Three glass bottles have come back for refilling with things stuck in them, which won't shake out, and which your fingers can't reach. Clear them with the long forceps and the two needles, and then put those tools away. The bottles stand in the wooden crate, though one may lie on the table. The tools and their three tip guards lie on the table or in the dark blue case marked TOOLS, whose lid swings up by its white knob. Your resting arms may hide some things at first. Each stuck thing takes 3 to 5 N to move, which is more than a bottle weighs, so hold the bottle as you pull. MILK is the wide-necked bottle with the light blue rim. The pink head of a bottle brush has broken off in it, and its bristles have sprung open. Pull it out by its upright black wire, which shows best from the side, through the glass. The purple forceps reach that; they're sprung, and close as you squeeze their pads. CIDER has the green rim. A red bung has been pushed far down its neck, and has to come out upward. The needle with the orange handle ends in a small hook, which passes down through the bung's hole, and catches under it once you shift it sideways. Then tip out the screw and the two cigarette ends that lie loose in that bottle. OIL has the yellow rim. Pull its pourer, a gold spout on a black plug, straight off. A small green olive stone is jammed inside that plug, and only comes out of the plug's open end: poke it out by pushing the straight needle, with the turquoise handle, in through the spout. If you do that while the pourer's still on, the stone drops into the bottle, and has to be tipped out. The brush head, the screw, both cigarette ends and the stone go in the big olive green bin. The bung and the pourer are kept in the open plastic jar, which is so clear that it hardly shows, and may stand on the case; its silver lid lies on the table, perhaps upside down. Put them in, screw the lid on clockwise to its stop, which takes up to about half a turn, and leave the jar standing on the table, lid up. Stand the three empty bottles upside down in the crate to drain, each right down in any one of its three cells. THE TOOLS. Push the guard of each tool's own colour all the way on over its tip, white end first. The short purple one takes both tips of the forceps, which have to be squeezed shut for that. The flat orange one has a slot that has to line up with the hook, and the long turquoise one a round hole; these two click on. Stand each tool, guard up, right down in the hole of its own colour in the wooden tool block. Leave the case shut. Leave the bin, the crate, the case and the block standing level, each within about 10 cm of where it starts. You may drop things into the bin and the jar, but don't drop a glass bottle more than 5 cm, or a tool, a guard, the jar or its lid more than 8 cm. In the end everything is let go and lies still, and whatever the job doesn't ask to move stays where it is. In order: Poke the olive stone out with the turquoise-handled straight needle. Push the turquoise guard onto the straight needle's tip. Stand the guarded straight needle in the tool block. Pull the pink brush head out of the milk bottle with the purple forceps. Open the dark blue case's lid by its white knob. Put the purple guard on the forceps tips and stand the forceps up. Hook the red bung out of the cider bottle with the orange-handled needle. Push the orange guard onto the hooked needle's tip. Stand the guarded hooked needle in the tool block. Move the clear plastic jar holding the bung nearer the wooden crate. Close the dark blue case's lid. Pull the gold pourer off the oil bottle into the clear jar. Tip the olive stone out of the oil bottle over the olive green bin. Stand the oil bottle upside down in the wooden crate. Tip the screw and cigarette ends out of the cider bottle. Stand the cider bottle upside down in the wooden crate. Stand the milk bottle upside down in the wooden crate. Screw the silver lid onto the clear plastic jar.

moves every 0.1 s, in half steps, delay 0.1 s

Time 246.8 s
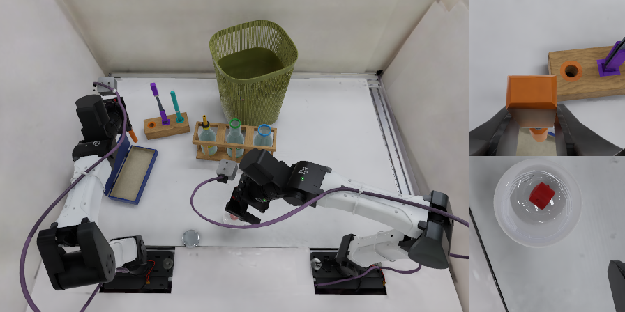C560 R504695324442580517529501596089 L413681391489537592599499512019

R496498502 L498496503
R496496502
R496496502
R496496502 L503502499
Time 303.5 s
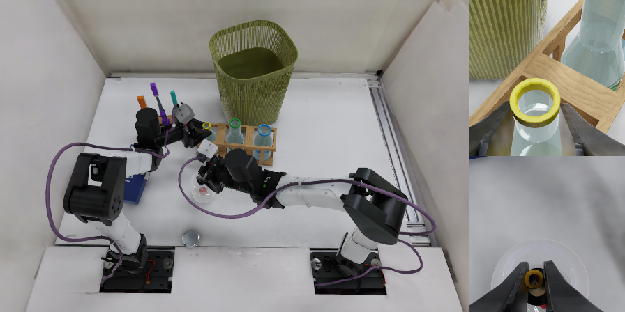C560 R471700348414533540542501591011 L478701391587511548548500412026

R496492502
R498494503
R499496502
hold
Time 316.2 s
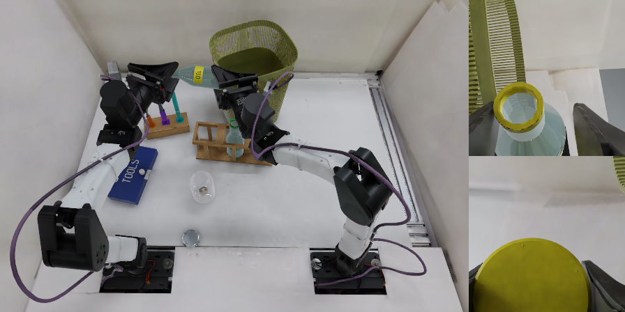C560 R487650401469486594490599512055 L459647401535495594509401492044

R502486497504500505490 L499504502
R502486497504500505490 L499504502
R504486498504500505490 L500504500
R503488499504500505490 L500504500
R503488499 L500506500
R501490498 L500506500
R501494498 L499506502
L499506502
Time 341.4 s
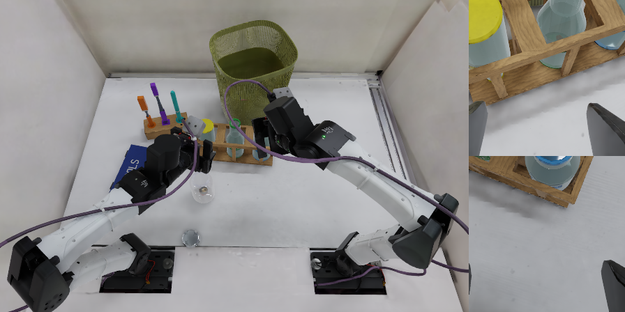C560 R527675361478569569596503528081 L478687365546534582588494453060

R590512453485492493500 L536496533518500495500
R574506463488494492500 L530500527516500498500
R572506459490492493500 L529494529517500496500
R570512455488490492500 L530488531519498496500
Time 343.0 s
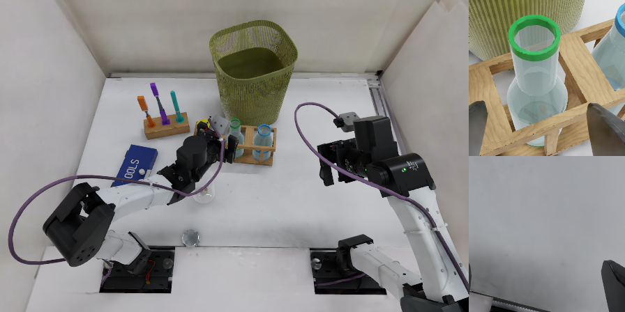C560 R565680341482579558596501528081 L494693379548515587588498452060

R517510478493494496500 L504496517508498498500
R519508479493494496500 L502500516507498500500
R519508479492496497500 L500498514507498500500
R518508480492496497500 L499496516508498498500
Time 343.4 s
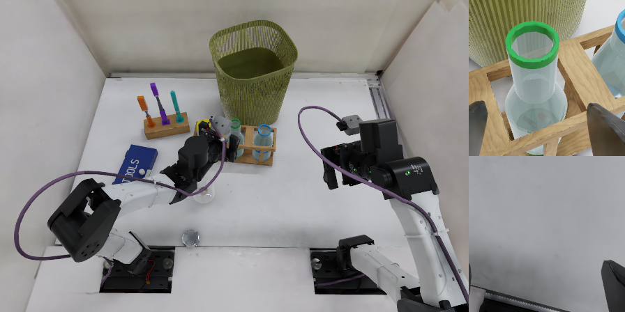C560 R568680340483580558596500528081 L495694380548515587588499452060

R513508480494494498500 L499494516508498498500
R508508484494494498500 L497494515508498498500
R504506486496494499500 L498492511507498500500
R500506488496494499500 L496490509507498500500
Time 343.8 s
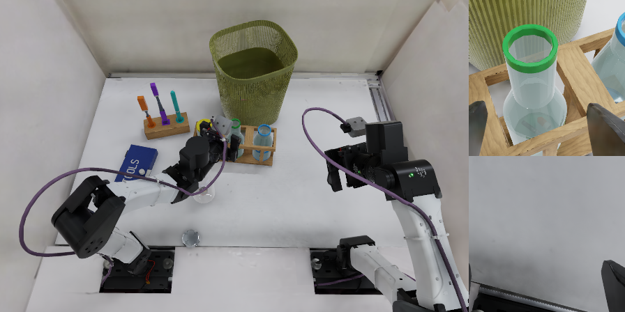C560 R569680339483580557596500529081 L496694381548513587588499452060

R501506491496496499500 L496492507
R501506491496496499500 L495492508
R501504491 L496496507
R500504493 L498500503
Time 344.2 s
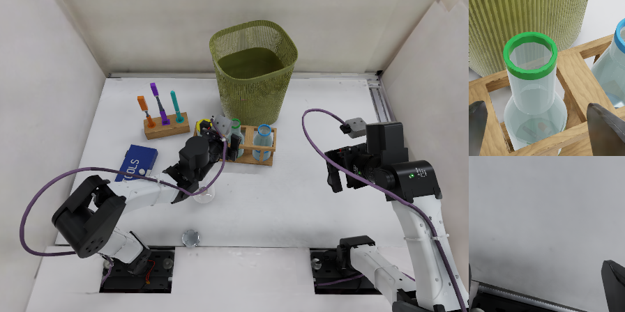C560 R569681338482581556595500530081 L496693382548511587588500452060

R501504496 L496502502
L496502502
L497502501
L497502501
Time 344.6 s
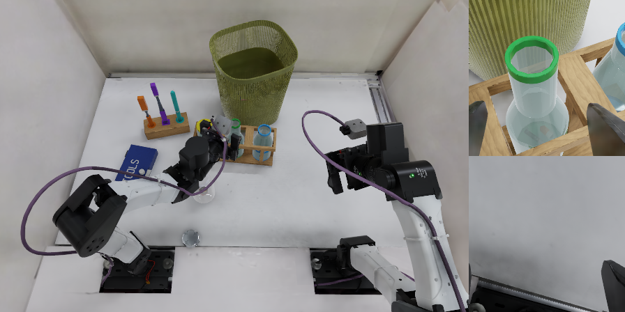C560 R569681337482581555595500531081 L496693382548510587588500452060

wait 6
L504506501
L511508502498502499500
L511514509
L512514518
L512508525
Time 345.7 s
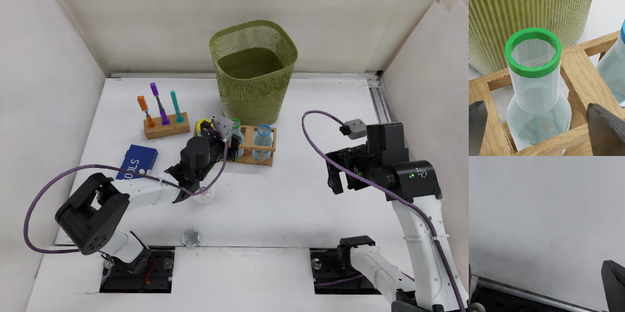C560 R569681337482581555595500531081 L496697383547513587588501453060

L514500530503500495500
L517486525506502494500
L523472527507502493500
L528460527508504491500
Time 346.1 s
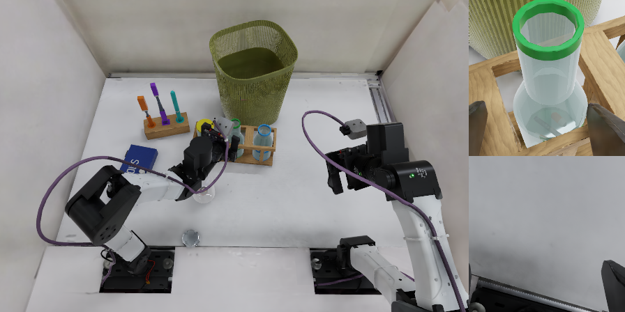C560 R569681337482581555595500531081 L495702386545517588589502454060

L530454531509504489500
L529458529509504489500
L527464525508504491500
L528466523508506491500
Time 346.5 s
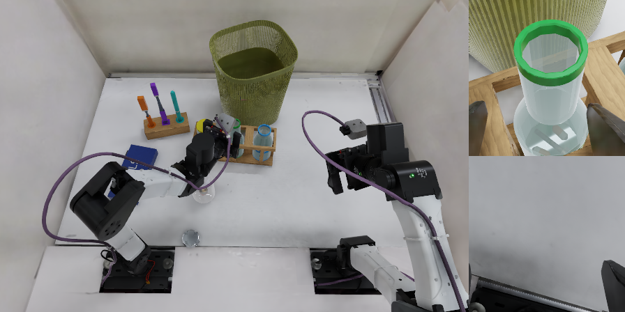C560 R569681337482581555595500531081 L496702388544516588589502455060

L528464523508506491500
L525462521508506491500
L523462515508506491500
L523460512508506491500
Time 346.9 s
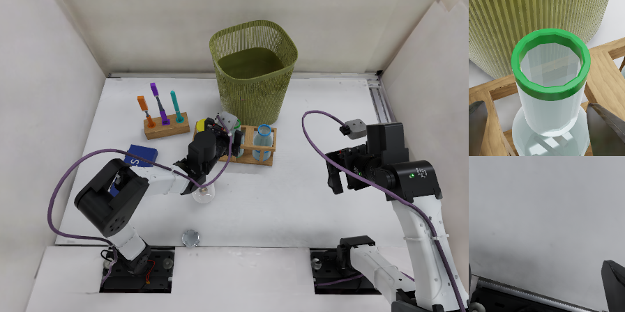C560 R569681337482581555595500531081 L497702390544516588589502455060

L521462511508506491500
L521462511508504491500
L521462511507504493500
L518466509507504493500
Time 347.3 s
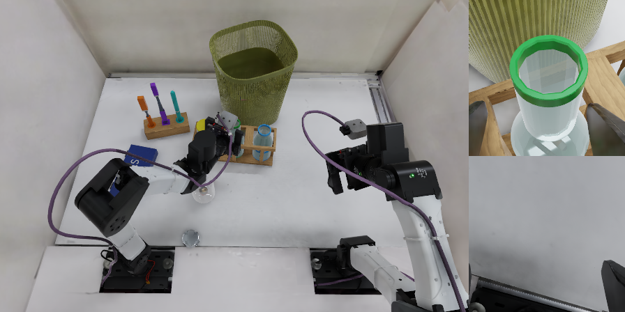C560 R569681337482581555595500531081 L498700391545514588589501454060

L514478504505504496500
L507494500
L502502497
hold
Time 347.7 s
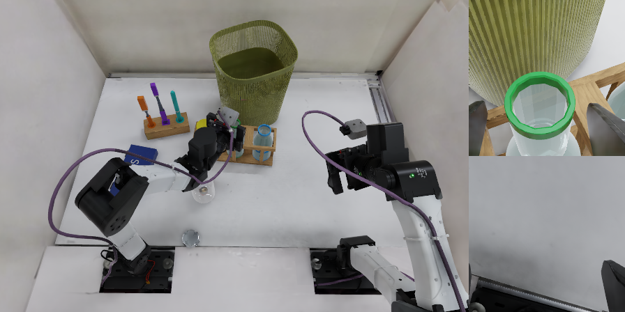C560 R569681337482581555595500531081 L500697391547511588588500453060

hold
hold
L500502500500500500460
L500502500500500500460
L498502499500500500469
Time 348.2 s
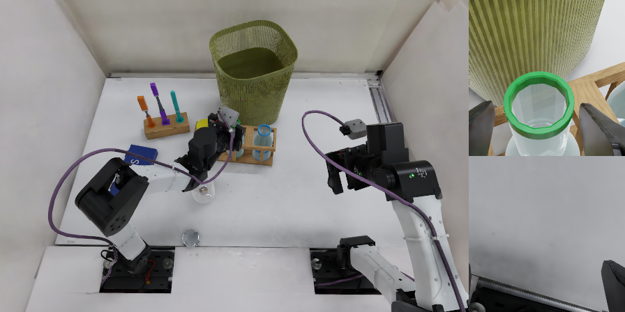C560 R569681337482581555595500531081 L500697391547511587588500452034

L497502501500498500486
L497502501500498500486
L497502501500498500486
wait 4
R496492502500508507500 L498502499497500501490
R490486505503514514500 L498500499
R487478508506522523500 L497492498496500502490
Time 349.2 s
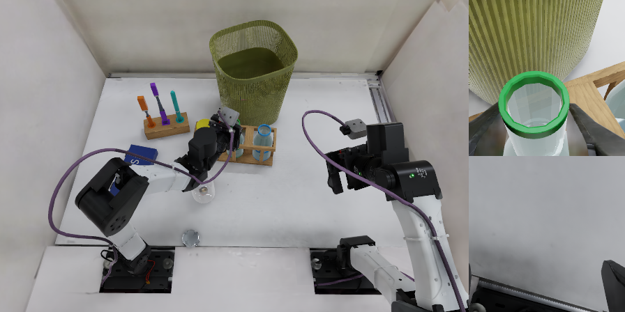C560 R569681337482581555596501529081 L500697391547511587588500452034

R482468512509528530500 L498482496495500504490
R481462514509532537500 L498464496494500506490
R477454516512534541500 L496446495494500506490
R477446516513536546500 L493416493495500504490
